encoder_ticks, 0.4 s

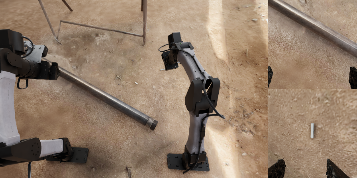R joints 11 127 118 -56 0 82, 522 -195 118, 41 9 -91, -86 -30 -42, 53. L joints 13 77 101 -84 5 9, 275 350 312, 50 3 -87, 4 -100 -1, 94. Camera -83 -30 822, 51 2 -86, 6 -100 1
2170,3497,3389,1414,2044,2982,53,2199,2922,3198,1087,2110,2155,94

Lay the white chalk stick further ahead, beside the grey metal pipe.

2170,3472,3370,1391,2046,2981,54,2199,2922,3198,1087,2110,2155,94
